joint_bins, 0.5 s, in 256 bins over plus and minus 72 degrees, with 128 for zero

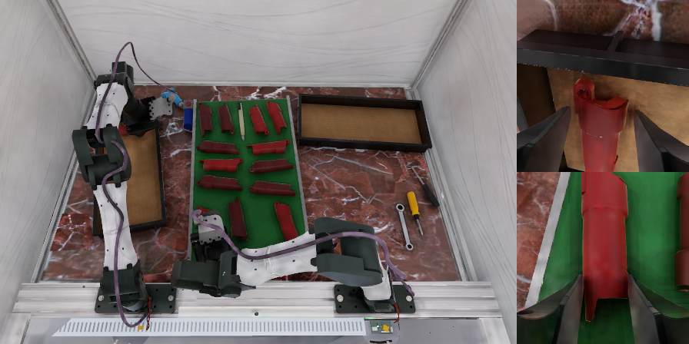R joints 89 114 72 -20 57 58, 135 118 60, 85 24 -48, 26 -97 -1, 36. L joints 7 144 132 -65 12 87, 536 375 32, 24 -18 -95, -96 -18 -21, 49. Camera -182 6 952, 51 -1 -86, 0 -100 1

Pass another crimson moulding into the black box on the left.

122 111 132 119 122 113 46 124 120 141 109 125 114 213
